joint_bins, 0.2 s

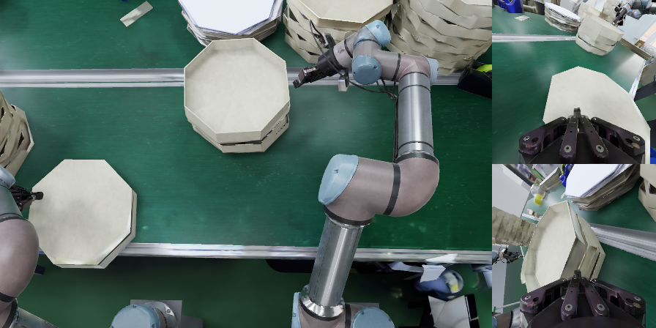R joints 79 -48 60 -87 -49 -222, 754 -140 186, -8 69 -72, 42 -64 -65, 0. L joints 139 -62 95 -103 -129 274, 387 697 95, 29 -61 -74, -65 -69 32, 0. Camera 2 -7 1334, 38 3 -93, 2 -100 -2

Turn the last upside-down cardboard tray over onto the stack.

128 128 128 128 128 128 1 139 139 113 138 130 137 1
